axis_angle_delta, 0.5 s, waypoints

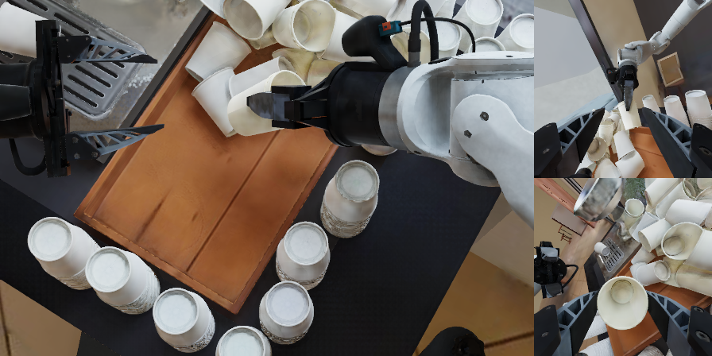R 446 73 161, 16 75 -64, 45 -63 -63, 58. L 413 198 216, 23 -97 -2, -89 -20 -40, 58. Camera 143 28 959, 27 5 -96, 19 -98 0

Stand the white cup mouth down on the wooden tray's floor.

right position: -0.4 0.9 1.8; rotation: 0.95 -0.25 0.17 17.2; gripper: 5.4
left position: 0.0 0.1 0.0; rotation: 0.68 -0.34 0.65 0.1; gripper: 5.8
